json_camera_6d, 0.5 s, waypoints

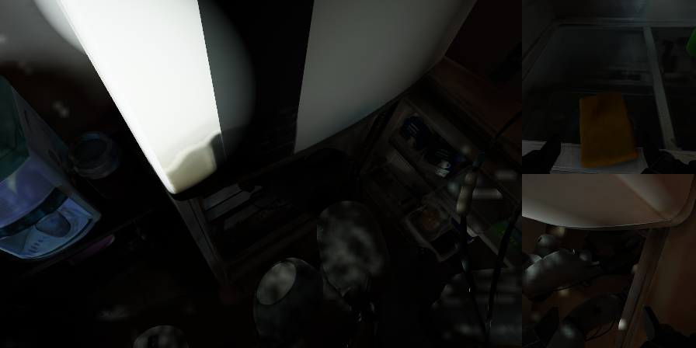R 405 -162 558, -56 67 49, 48 -22 85, 89. L -28 -17 998, -46 -21 86, 80 -51 31, 89. Camera 906, 0 -49 -87
{"right": {"position": [0.405, -0.162, 0.558], "rotation": [-0.674, -0.712, 0.194, 0.477, -0.221, 0.850], "gripper": 0.089}, "left": {"position": [-0.028, -0.017, 0.998], "rotation": [-0.372, -0.834, -0.408, 0.804, -0.509, 0.308], "gripper": 0.089}}

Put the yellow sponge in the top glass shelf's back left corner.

{"right": {"position": [0.405, -0.162, 0.558], "rotation": [-0.676, -0.711, 0.194, 0.476, -0.221, 0.851], "gripper": 0.089}, "left": {"position": [-0.039, -0.017, 1.040], "rotation": [-0.405, -0.836, -0.369, 0.802, -0.519, 0.295], "gripper": 0.089}}
